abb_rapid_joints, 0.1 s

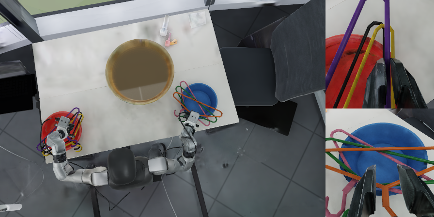R joints 0 -42 -52 -28 85 70 -47, 241 -395 144, 71 -50 -50, -58 -81 -1, 27. L joints -29 77 5 0 -26 64 -62, 304 289 142, 49 -31 -82, -53 -85 1, 7. Camera 25 -171 1478, 20 -4 -98, -20 -98 0
T_ROB_R: MoveAbsJ [-0.2,-42.3,-51.7,-28.5,84.6,69.9,-46.6], vmax, fine, tool0;
T_ROB_R: g_MoveTo 26.5;
T_ROB_L: MoveAbsJ [-28.7,77.4,5.1,-0.3,-26.3,64.3,-62.1], vmax, fine, tool0;
T_ROB_L: g_MoveTo 6.9;

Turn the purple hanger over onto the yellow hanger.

T_ROB_R: MoveAbsJ [0.8,-41.5,-51.6,-28.3,89.7,72.3,-51.1], vmax, fine, tool0;
T_ROB_R: g_MoveTo 27.4;
T_ROB_L: MoveAbsJ [-24.5,76.6,6.4,1.1,-25.8,61.0,-61.8], vmax, fine, tool0;
T_ROB_L: g_MoveTo 0.0;
